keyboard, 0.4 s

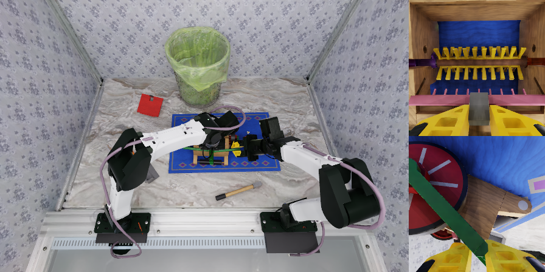R 120 767 380, -70 67 24, 7 40 -92, 10. L 23 758 404, 2 93 36, 100 0 -5, 15. Camera 853, -1 87 50, 100 1 0

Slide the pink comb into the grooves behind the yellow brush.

R> a2 x10 L> a1 f10 w6 x15
